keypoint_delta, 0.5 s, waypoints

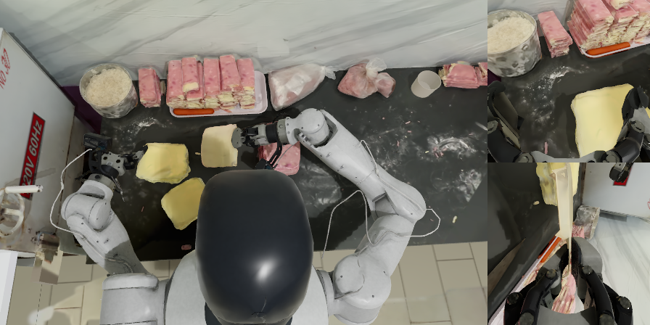R -32 935 405, -93 37 -3, -37 -93 -1, 2. L -359 926 402, 23 27 94, 97 -1 -23, 120. Camera 1082, 0 94 34, 100 0 0

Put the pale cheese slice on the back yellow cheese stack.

R344508478507512499508521499
